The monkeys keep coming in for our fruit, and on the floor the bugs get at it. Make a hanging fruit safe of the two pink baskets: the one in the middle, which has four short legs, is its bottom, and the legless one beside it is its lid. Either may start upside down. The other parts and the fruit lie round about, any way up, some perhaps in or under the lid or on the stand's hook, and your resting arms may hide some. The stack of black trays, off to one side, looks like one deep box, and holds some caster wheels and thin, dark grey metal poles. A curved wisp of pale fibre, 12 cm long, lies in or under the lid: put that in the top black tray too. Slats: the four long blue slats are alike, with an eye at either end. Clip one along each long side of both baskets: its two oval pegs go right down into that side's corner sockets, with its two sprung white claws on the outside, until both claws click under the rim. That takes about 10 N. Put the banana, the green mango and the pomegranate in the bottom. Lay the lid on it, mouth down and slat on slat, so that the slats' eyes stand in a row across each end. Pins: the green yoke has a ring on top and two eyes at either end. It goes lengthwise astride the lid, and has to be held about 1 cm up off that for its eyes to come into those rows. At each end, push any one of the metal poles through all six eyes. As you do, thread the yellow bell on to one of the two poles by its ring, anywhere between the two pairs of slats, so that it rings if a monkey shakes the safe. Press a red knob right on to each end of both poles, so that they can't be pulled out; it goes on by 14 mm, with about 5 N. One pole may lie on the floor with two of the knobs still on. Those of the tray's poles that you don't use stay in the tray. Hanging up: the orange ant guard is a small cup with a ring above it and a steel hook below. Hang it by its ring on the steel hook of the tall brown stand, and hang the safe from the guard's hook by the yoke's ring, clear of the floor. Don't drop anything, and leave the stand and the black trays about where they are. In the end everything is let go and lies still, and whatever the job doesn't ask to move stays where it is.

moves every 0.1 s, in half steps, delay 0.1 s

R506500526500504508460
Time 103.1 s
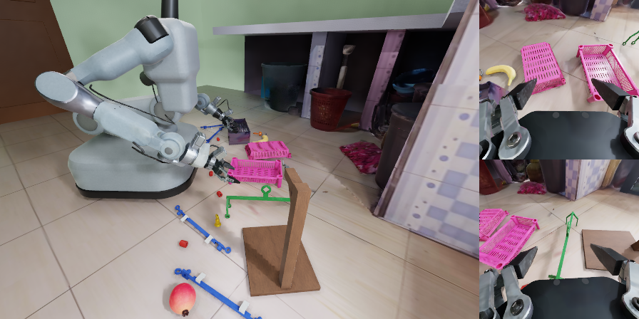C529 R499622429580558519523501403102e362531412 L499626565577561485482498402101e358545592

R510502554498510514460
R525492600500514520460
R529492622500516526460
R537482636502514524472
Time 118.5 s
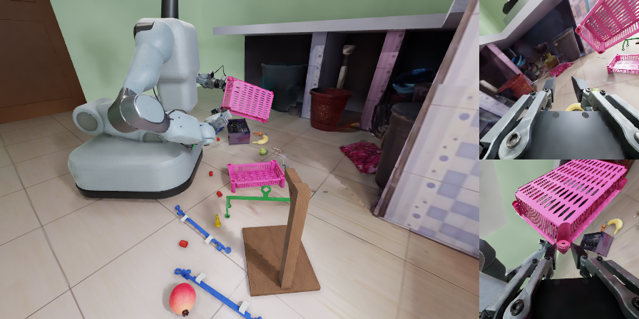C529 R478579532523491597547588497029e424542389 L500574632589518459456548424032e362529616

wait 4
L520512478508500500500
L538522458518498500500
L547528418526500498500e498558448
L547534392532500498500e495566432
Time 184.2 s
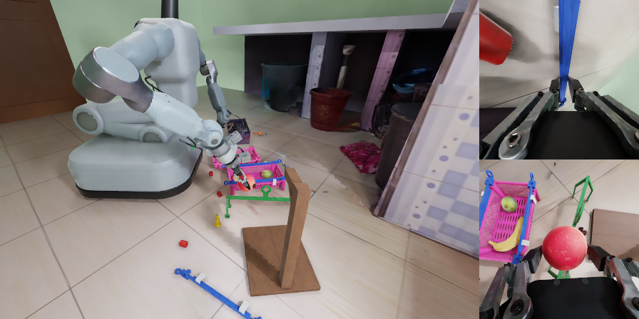C529 R509637438547587514530499405079e418519379 L444674667468572562421444525016e440537643

R539492632502486498490
R537494634502486498490
R531504630502484498490
R525512630502482498490e562574551
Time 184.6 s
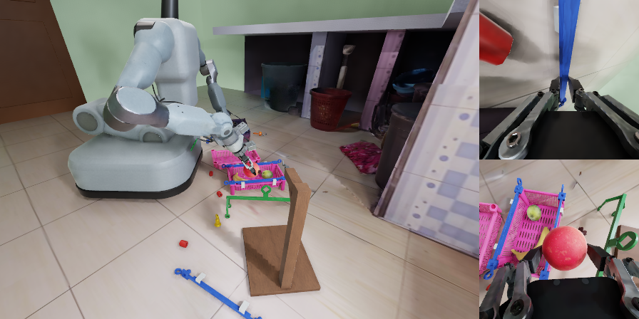C529 R516637465546587519540499408079e423541388 L444674667468572562421444525016e440537643

R517530622500482498490e570560551
R513542620500480498490
R505560592498484500490
R503566566498488500490
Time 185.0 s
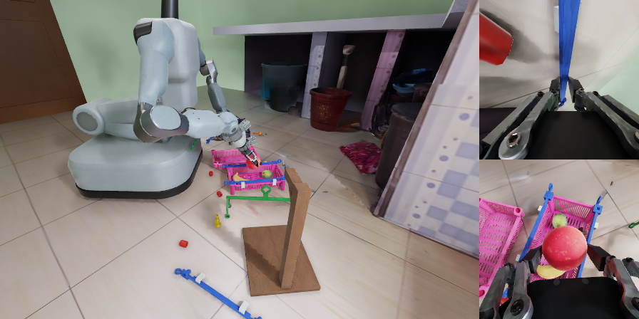C529 R519644490544586526552499415079e434554399 L444674667468572562421444525016e440537643

R502572528e544512524
R502572506e540500512
R504558490
R500544496
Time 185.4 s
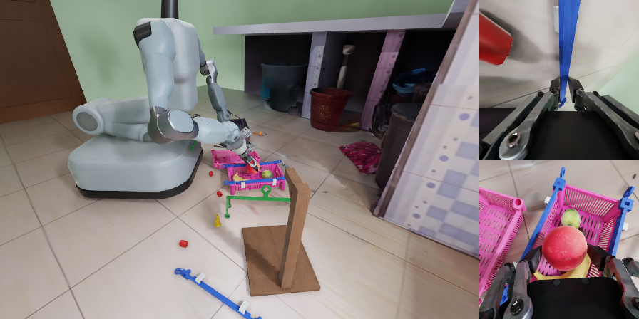C529 R519657497543586528555499417079e441558405 L444674667468572562421444525016e440537643

R502536498
R502534496e522498506
R502526496e526492500 Le490502500
R504516496 Le488504500
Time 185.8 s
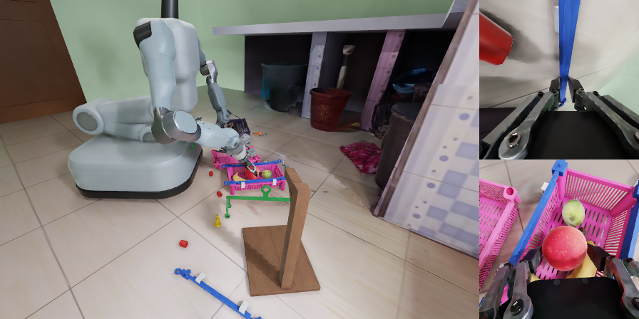C529 R519664497542586528555499417079e443559407 L444674667468572562421444525016e440537643

R504506498500500500516
R502502500500500500516
R502498500500500500513
R500500500500500500505
